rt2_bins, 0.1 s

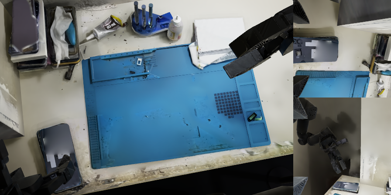R 341 -132 304, -29 95 -15, 4 -14 -99, 108. L 270 228 90, 52 -12 -85, 6 -98 17, 100. Camera 151 29 852, 28 -5 -96, -19 -98 0

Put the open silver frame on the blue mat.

0 128 128 128 128 128 128 0 130 127 122 132 135 130 18
